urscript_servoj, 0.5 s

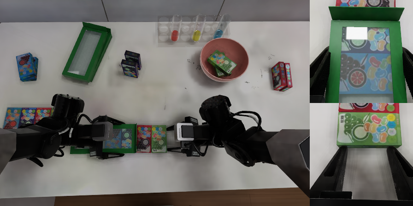R joints 33 119 -43 -22 39 -44, 263 -35 14, 1 79 -62, 100 -1 0, 52. L joints -17 115 -41 -7 -48 64, 268 115 13, -1 -79 -61, -100 1 0, 86. Camera 183 14 622, 30 -1 -95, -2 -100 0
servoj([0.5734, 2.0693, -0.7529, -0.3927, 0.6817, -0.7749]) # right
rq_move(119) # right
servoj([-0.3029, 2.0012, -0.7144, -0.1279, -0.8404, 1.1090]) # left
rq_move(30) # left

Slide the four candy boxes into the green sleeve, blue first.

servoj([0.5952, 2.0799, -0.7766, -0.3940, 0.6682, -0.7586]) # right
rq_move(123) # right
rq_move(36) # left
